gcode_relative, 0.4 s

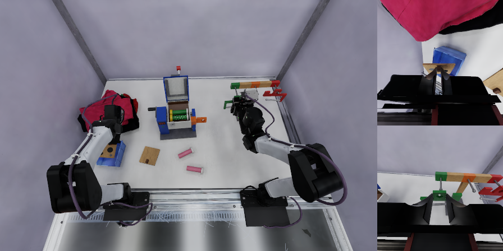R 412 -214 208, 100 4 0, 4 -100 6, 34. L 251 406 109, 32 50 -80, 9 -86 -51, 10. Camera -114 14 860, 51 1 -86, -1 -100 -2

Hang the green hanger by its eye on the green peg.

T1 G91 G1 X-0.6 Y0.1 Z-0.5 A0.0 B0.0 C0.0 S0.0
T2 G91 G1 X-3.0 Y0.7 Z-18.2 A0.0 B0.7 C-0.2 S0.0
